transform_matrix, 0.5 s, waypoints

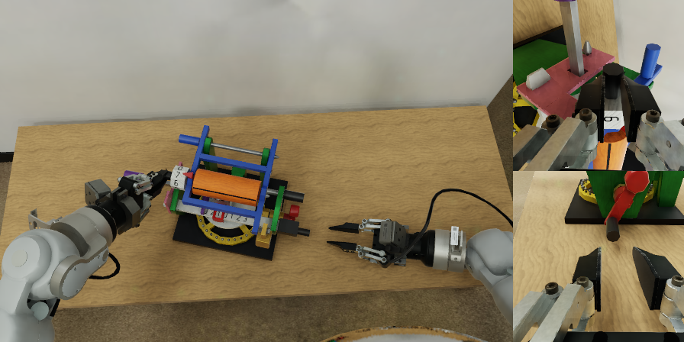R 408 -127 254, 25 93 -27, 97 -26 2, 30. L 504 193 375, 68 -46 -58, 58 -16 80, 16. Camera 129 45 1214, 41 -3 -91, -6 -100 0
right matrix: 0.054 0.965 0.255 0.408 0.263 -0.260 0.929 -0.127 0.963 0.017 -0.267 0.254; gripper: 0.030
left matrix: 0.459 0.576 0.677 0.504 0.875 -0.161 -0.456 0.193 -0.154 0.801 -0.578 0.375; gripper: 0.016

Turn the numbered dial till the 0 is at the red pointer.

right matrix: 0.053 0.966 0.255 0.408 0.262 -0.259 0.930 -0.127 0.964 0.018 -0.266 0.254; gripper: 0.031
left matrix: 0.485 0.378 0.789 0.502 0.868 -0.101 -0.485 0.194 -0.104 0.920 -0.377 0.372; gripper: 0.000
